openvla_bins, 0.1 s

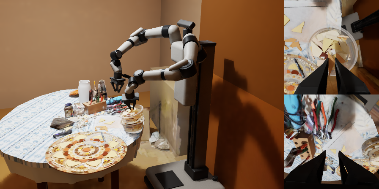R -176 -28 2085, -6 96 28, 68 24 -69, 32. L -63 83 1835, 10 79 61, 100 -8 -5, 16. Camera 870, 0 -94 -34

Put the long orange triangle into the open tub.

128 128 128 128 128 128 95 129 130 129 128 128 128 33
